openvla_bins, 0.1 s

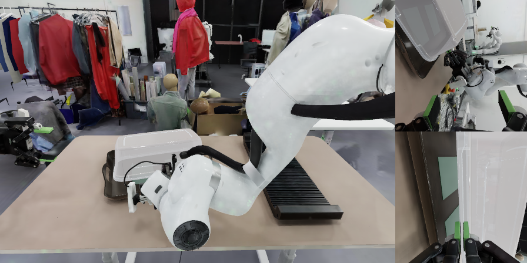R -108 145 727, -29 -14 95, -8 -98 -16, 7. L -406 39 621, 98 10 16, 16 -88 -44, 88. Camera 662, 2 -89 -46

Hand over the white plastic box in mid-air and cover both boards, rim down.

128 130 129 121 129 126 6 128 128 128 128 128 128 255
